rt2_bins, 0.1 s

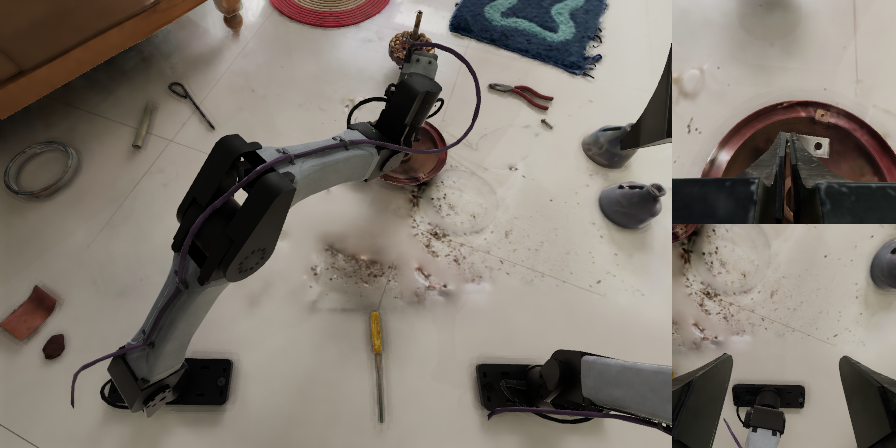R 276 -353 306, 47 1 -88, 1 -100 -1, 87. L 522 -111 79, 89 -27 -36, -28 -96 1, 3. Camera 42 23 580, 40 2 -91, 2 -100 -1

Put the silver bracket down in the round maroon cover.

0 128 128 128 128 128 128 0 128 128 126 128 129 128 255
